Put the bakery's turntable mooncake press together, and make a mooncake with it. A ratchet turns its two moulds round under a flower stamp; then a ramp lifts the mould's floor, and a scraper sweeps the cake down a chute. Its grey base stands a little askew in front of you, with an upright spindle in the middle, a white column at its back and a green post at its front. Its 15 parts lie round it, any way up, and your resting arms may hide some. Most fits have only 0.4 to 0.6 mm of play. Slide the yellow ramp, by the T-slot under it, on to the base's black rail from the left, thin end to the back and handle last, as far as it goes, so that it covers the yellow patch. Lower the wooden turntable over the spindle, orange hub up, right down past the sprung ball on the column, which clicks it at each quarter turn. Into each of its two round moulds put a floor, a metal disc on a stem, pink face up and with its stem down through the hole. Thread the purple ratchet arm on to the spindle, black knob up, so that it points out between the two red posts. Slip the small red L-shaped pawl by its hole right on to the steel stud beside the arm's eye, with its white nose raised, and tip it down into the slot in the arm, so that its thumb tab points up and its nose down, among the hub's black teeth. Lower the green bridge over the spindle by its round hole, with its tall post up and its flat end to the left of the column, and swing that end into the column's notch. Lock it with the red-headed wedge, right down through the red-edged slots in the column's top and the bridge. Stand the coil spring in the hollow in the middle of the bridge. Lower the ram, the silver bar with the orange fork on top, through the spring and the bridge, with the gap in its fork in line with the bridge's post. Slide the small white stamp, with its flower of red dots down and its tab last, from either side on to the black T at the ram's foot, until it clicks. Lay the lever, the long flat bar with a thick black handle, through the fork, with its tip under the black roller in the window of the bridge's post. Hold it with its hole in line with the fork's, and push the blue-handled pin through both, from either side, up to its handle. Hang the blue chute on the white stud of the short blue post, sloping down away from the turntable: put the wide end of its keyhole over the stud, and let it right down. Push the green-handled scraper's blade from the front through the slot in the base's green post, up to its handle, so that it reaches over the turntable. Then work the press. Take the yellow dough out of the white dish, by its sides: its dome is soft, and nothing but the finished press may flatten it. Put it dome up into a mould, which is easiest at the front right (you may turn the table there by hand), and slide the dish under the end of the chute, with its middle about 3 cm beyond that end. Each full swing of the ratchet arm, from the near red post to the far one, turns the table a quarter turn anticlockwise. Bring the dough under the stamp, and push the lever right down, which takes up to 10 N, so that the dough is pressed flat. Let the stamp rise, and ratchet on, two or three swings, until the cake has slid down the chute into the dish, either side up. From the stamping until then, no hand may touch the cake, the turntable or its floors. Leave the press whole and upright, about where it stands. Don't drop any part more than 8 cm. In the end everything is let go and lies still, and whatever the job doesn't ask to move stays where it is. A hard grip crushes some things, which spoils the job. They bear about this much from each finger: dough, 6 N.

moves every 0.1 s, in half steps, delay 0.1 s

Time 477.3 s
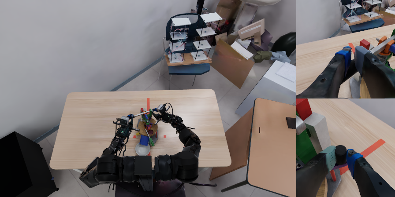C559 R499770395427538558562501578014e550725318 L470751375535519592594498465003e422731282

L498550496
L500546498
L500530498
L500526498
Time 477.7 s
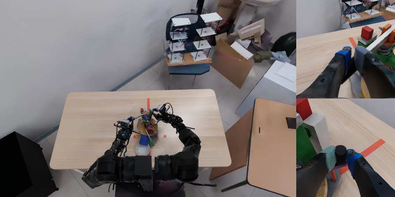C559 R499770395427538558562501578014e550725318 L470759375535519592594498465003e424732282

L502524498
L502522498
L502518498
L502522498
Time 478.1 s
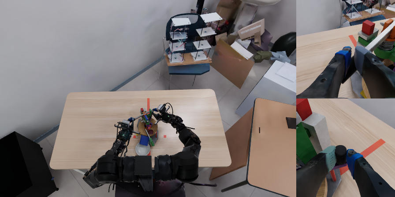C559 R499770395427538558562501578014e550725318 L470761375535519592594499465003e425733282

L502524496
L502530496492500502500
L502534494492500502500
L502538494490500501500
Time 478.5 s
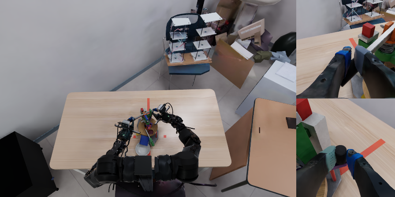C559 R499770395427538558562501578014e550725318 L471761376534515593594499465003e426734282

L500538492488502503500
L501538490486502503500
L501538488486502503500
L501538488486502503500
